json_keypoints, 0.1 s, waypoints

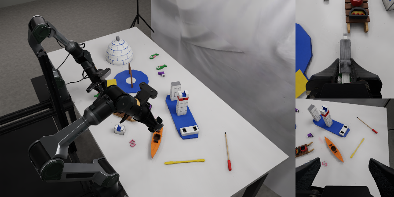R 209 -264 296, 58 10 -80, 16 -99 0, 100. L 205 201 58, 25 -43 -87, -87 -49 -1, 22. Camera -127 -825 1009, 36 63 -69, 86 -50 0
{"right": {"points": [139.2, -276.2, 392.7, 199.6, -205.0, 296.3, 219.2, -323.2, 295.8]}, "left": {"points": [175.0, 252.1, 162.9, 186.4, 190.6, 58.3, 222.8, 211.1, 58.6]}}

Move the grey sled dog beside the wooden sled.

{"right": {"points": [140.0, -276.3, 393.3, 199.6, -205.3, 296.4, 219.4, -323.4, 296.0]}, "left": {"points": [175.8, 252.4, 162.5, 179.5, 187.2, 57.9, 229.1, 215.7, 57.5]}}
